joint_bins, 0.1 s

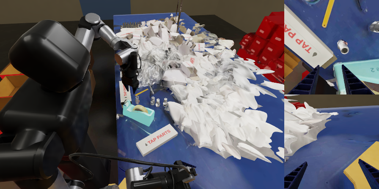R joints -10 -11 -3 -115 -18 44 -96, 535 -222 109, 95 15 -27, 15 -99 0, 103. L joints 94 112 93 -134 93 69 -12, 253 332 110, 6 7 -100, 81 -59 1, 47. Camera 281 -384 778, 5 71 -70, 100 -6 1

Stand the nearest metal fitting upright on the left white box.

128 128 128 128 128 128 128 255 127 137 129 137 129 132 127 119
